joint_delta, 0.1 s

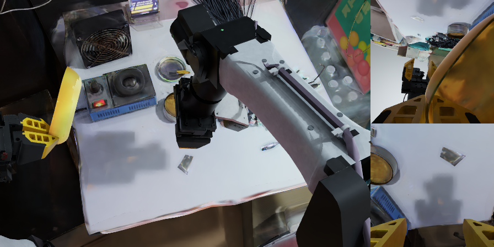R joints 24 92 74 -69 -10 112, 257 -42 134, -2 20 -98, -100 -4 2, 51. L joints 38 94 59 -94 55 -55, 216 187 167, 22 -86 -46, 94 32 -15, 4. Camera -5 3 711, 42 -7 -91, -3 -100 7

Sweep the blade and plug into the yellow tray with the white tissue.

R500500500500500500499 L530499515510433638496
